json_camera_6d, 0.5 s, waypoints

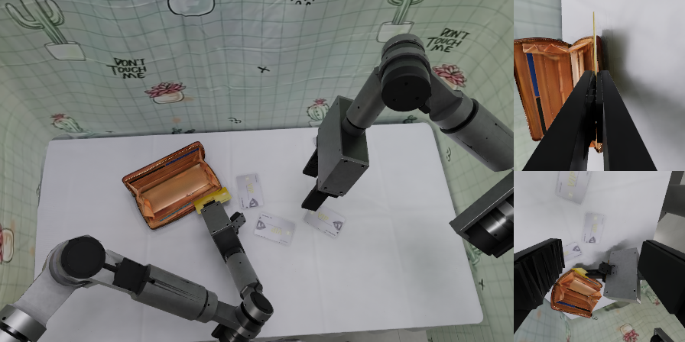R 103 29 672, -27 59 76, -11 76 -64, 70. L -105 87 826, -36 -46 81, 28 77 57, 1. Camera 832, 0 -39 -92
{"right": {"position": [0.103, 0.029, 0.672], "rotation": [0.956, 0.256, 0.144, -0.109, 0.763, -0.637], "gripper": 0.070}, "left": {"position": [-0.105, 0.087, 0.826], "rotation": [0.889, -0.432, 0.153, 0.279, 0.774, 0.569], "gripper": 0.001}}

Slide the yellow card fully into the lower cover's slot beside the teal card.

{"right": {"position": [0.103, 0.029, 0.672], "rotation": [0.956, 0.255, 0.144, -0.108, 0.764, -0.637], "gripper": 0.070}, "left": {"position": [-0.105, 0.084, 0.827], "rotation": [0.892, -0.426, 0.151, 0.275, 0.777, 0.566], "gripper": 0.000}}
